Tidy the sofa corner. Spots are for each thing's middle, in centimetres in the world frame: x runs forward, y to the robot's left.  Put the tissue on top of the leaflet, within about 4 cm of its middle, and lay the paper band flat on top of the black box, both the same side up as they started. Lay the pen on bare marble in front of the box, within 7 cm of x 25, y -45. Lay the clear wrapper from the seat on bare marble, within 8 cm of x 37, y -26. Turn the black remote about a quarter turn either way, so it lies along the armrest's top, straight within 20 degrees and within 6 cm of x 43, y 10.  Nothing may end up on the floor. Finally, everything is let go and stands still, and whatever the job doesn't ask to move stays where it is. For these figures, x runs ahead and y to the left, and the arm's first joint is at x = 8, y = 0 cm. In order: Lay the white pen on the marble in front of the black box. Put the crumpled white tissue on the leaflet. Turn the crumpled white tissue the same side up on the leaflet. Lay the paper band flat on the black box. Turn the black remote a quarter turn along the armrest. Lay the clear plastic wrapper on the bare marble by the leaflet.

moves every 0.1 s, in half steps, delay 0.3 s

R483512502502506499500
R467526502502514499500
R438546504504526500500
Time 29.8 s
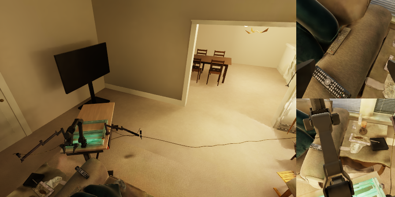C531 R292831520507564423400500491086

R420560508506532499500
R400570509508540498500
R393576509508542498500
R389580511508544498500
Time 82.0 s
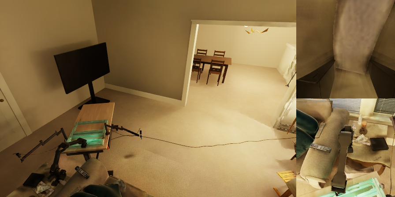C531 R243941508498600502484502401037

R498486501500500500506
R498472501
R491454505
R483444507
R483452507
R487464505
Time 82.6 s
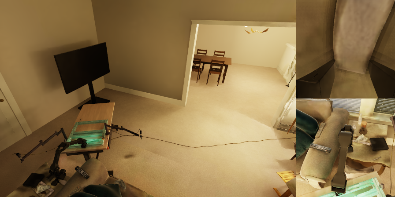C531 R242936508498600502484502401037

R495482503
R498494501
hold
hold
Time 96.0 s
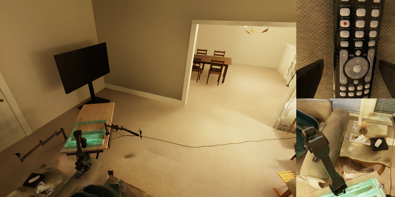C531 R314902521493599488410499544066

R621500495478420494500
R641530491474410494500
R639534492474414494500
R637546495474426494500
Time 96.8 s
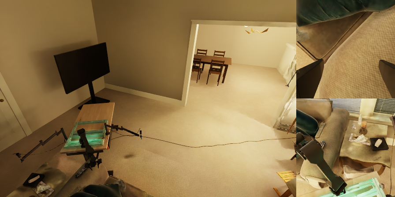C531 R356902521523592469410507457066

R608596514483470494500
R604600515486474492500
R603602516486476492500
R595594514487480493500
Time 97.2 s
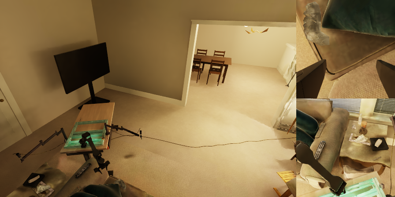C531 R378921523536587465426504433059

R585588513488482495500
R565562510493486495500
R545544507494492497500
R520522503
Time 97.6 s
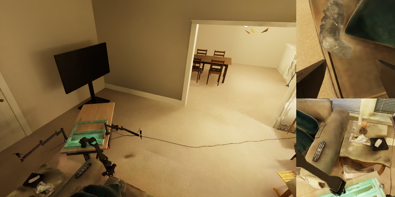C531 R397941526545582464437501422060

R507508501
hold
hold
hold
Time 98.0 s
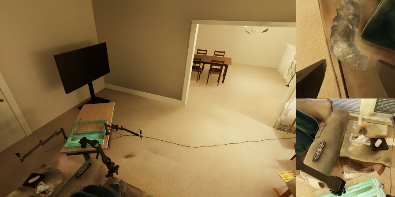C531 R402947527548580464440499420060

hold
R518504499497500495500
R534508500494502489500
R542522493494502489500
R540536489496502493500
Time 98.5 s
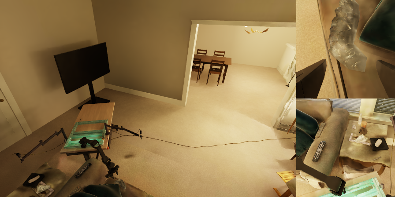C531 R403947526548580463440499420060

R530546484
R524548485
R517538489
R511526491
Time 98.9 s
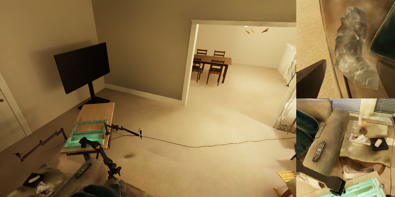C531 R411954524552576460439500421060

R510518492
R508518493
R503510496
R500504500
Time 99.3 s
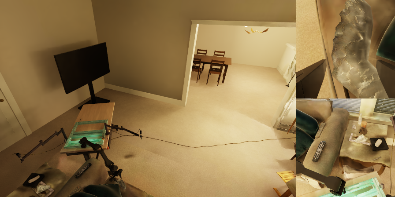C531 R414960523552576460439500421060

hold
hold
R500502500500500500495
R500500500500500500495
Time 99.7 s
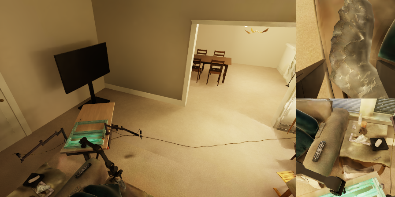C531 R414961522552576460439500421060

R502500499500500500492
R498502501500500500492
R502498499500500500492
R500500500500500500492
R500500500500500500492
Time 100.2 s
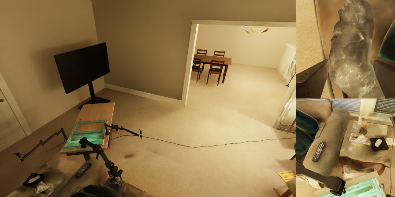C531 R414961522552576460439500421042

R498502501500500500492
R500500500500500500492
R500500500500500500495
R502500499500500500492
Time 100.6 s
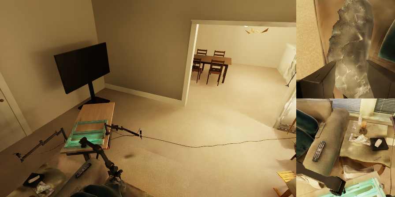C531 R414961522552576460439500421033

R500500500500500500495
R500500500500500500495
R499484503500500500506
R498468505
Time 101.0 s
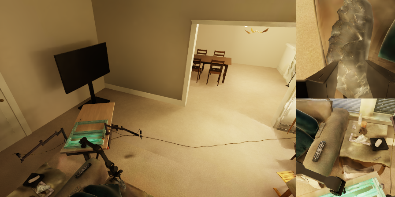C531 R414961522552576460439500421027

R486450512
R476440518
R477448517
R482462512
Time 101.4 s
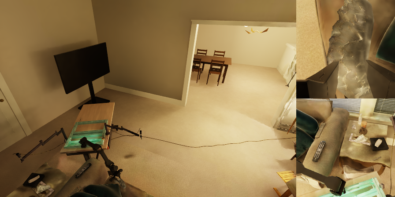C531 R413956523552576460439500420028

R489480506
R496492502
hold
hold
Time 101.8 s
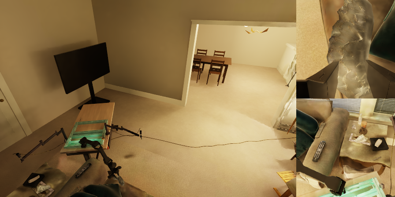C531 R409948526552576460439500420028

R484484500501502502500
R470468499
R443442500501504502500
R423424501502506504500
R408406503502506504500
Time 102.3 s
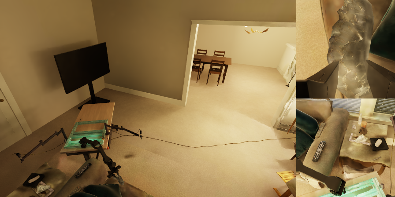C531 R406945526551576460439500421028

R402400501502508504500
R398398501502508504500
R398398501502510504500
R392408498502512504500
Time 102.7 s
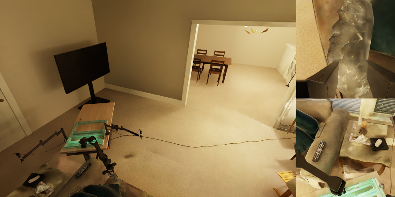C531 R390926526548577459435500424028

R385416495504514503500
R378426490504516503500
R372436488502518504500
R368448484501522502500
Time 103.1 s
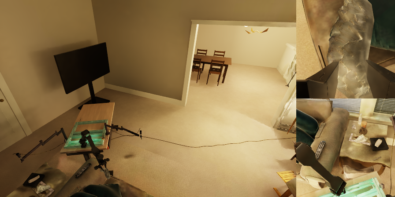C531 R369906525543579456429500430028

R364456481500526500500
R362468478500530500500
R360478474501530502500
R361482472501532502500
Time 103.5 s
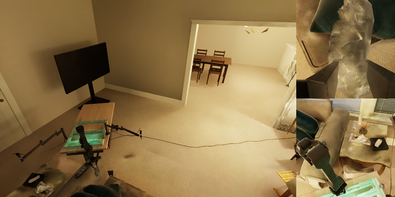C531 R343894522535580451419500442028

R359484473500534500500
R359484473500534500500
R359486473500534500500
R359494480500534500500
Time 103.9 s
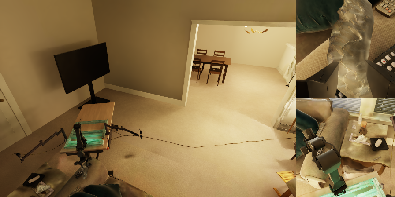C531 R315890517523580444408499462027

R359502484500532500500
R361520497500528500500
R363532505500526500500
R368552518498524501500
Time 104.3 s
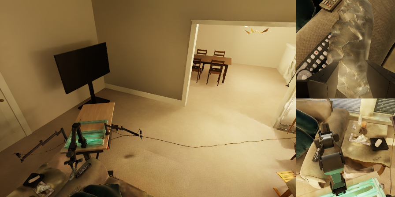C531 R287888513509580440401500485027

R373564527498520501500
R386576538497516499500
R393584546497516499500
R400592551496514502500
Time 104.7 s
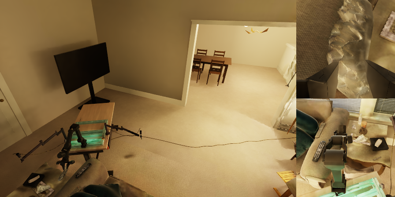C531 R261897516499579439400500502027

R400592551496514502500
R405586548496512500500
R410584545496512500500
R441578530496508502500
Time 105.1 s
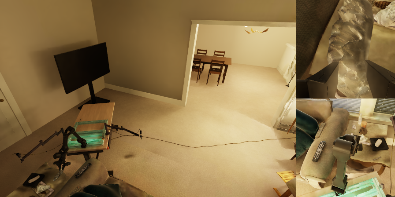C531 R241915526493577437401501512027

R464572518
R485560506
R494552501
R499538498
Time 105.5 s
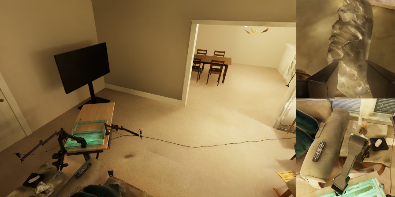C531 R229930532489576436402501518027

R499528498
R499514498500500500531
R499504498500500500531
R500502500500500500519
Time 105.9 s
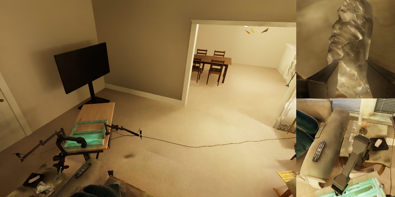C531 R228938533489576436402501518027

hold
hold
hold
hold
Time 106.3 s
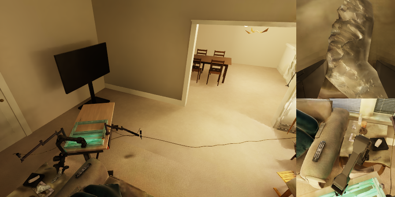C531 R228939532489575435402501518058

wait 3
R501480506
R504462511
R505428518500502500500
R506402524500504500500
R501380518502522499500
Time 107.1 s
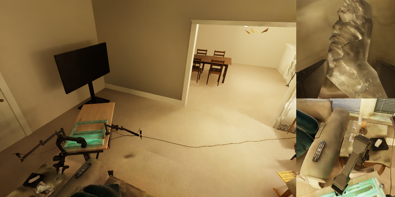C531 R228936533489576435402501519058

R497370511505540497500
R495374503504548498500
R495386503500548500500
R496416500496536500500
